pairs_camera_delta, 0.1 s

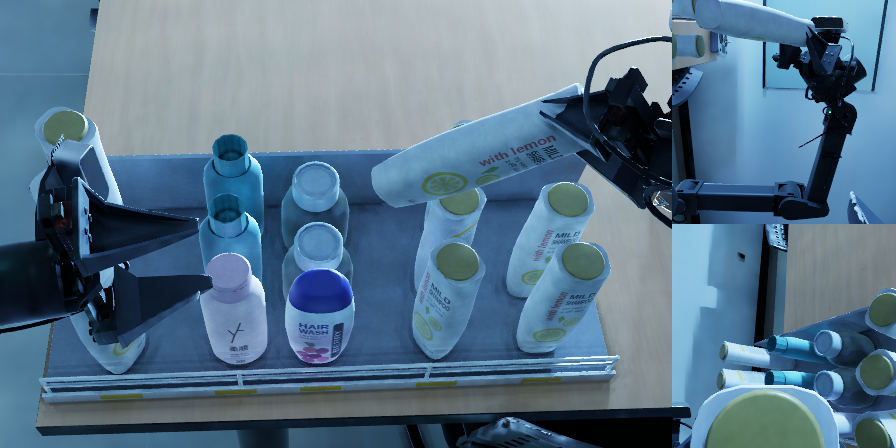R 176 -75 650, -68 -28 67, 56 38 73, 41. L -107 25 611, 98 -15 11, 2 -50 -86, 84. Camera 872, 4 -52 -85

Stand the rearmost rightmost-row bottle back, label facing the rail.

R: position x=+23 y=-21 z=-3 rotation rx=+4.4 ry=+8.9 rz=-4.1 grip=-41 | L: position x=+0 y=+2 z=+6 rotation rx=-1.2 ry=-0.5 rz=-0.4 grip=+1
